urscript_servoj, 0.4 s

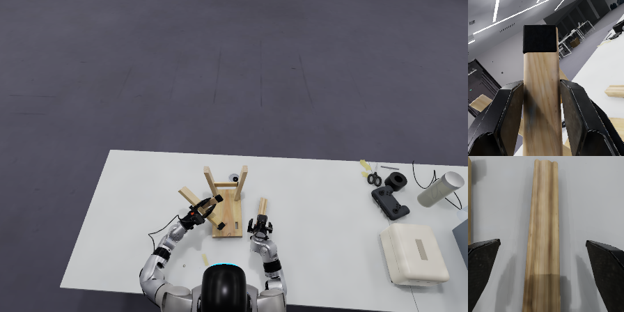R joints -19 -14 7 -13 58 59 -59, 357 -147 55, 75 -15 -64, -19 -98 0, 69. L joints -30 44 -37 17 -21 -39 -12, 371 67 210, 62 -75 23, -52 -61 -59, 28. Camera -97 -5 1207, 57 -1 -82, 2 -100 3
servoj([-0.3373, -0.2446, 0.1170, -0.2354, 1.0061, 1.0359, -1.0252]) # right
rq_move(48) # right
servoj([-0.5228, 0.7726, -0.6419, 0.3027, -0.3634, -0.6760, -0.2118]) # left
rq_move(171) # left

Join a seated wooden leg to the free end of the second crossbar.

servoj([-0.3588, -0.2291, 0.1135, -0.0987, 1.0013, 1.0213, -0.9862]) # right
rq_move(81) # right
rq_move(255) # left
